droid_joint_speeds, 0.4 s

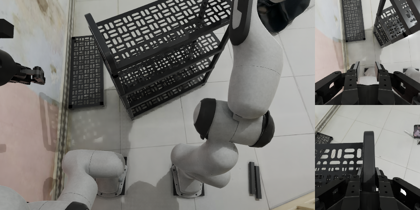R joints -27 4 11 -71 24 100 -87, 635 -306 663, 51 29 -81, 47 -88 -3, 22. L joints -3 -45 7 -86 5 57 -40, 180 279 747, 28 0 -96, 1 -100 0, 30. Camera -50 -39 1190, 35 0 -94, 1 -100 1

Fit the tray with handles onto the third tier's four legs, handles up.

[0.00, -0.08, 0.00, -0.15, 0.02, 0.06, -0.03, 1.00, 0.00, 0.00, 0.00, 0.00, 0.00, 0.00, 0.00, 0.65]
